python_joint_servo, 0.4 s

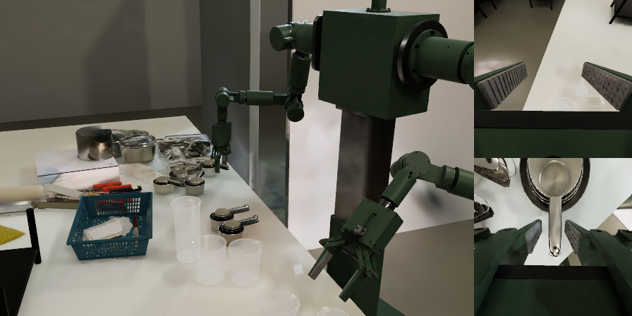R joints 84 -74 121 90 15 -91 -143, 176 -735 48, 1 -5 -100, -92 -40 1, 41. L joints -82 -66 122 -126 16 70 -43, 584 421 239, 74 2 -68, 1 -100 -1, 85. Torso joints 368. Base. Camera 1218 1087 862, -49 -80 -34, -85 53 0
right.servo_j([1.469, -1.284, 2.110, 1.566, 0.266, -1.589, -2.503])
right.gripper.move(0.041)
left.servo_j([-1.429, -1.159, 2.137, -2.198, 0.285, 1.215, -0.749])
left.gripper.move(0.085)
torso.move(0.368)
base.move(0.000, 0.000, 0.000)

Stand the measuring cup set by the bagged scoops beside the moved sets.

right.servo_j([1.469, -1.285, 2.110, 1.560, 0.265, -1.583, -2.505])
right.gripper.move(0.042)
